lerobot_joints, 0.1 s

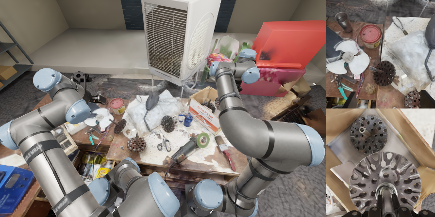R joints -99 -102 -81 -87 90 -9, 555 -480 287, 0 0 -100, 0 -100 0, 16. L joints -45 -53 -110 -87 69 42, 375 312 419, 48 -1 -88, -2 -100 1, 87. Camera -126 -59 955, 65 2 -76, 1 -100 -1
{"right_j1.pos": -99.0, "right_j2.pos": -102.4, "right_j3.pos": -80.9, "right_j4.pos": -86.9, "right_j5.pos": 90.4, "right_j6.pos": -9.2, "right_grip.pos": 18, "left_j1.pos": -44.7, "left_j2.pos": -52.9, "left_j3.pos": -109.8, "left_j4.pos": -86.5, "left_j5.pos": 69.2, "left_j6.pos": 42.0, "left_grip.pos": 99}

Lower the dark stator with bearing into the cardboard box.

{"right_j1.pos": -98.5, "right_j2.pos": -105.4, "right_j3.pos": -94.9, "right_j4.pos": -69.8, "right_j5.pos": 90.4, "right_j6.pos": -8.8, "right_grip.pos": 1, "left_j1.pos": -44.7, "left_j2.pos": -52.9, "left_j3.pos": -109.8, "left_j4.pos": -86.5, "left_j5.pos": 69.2, "left_j6.pos": 42.0, "left_grip.pos": 99}
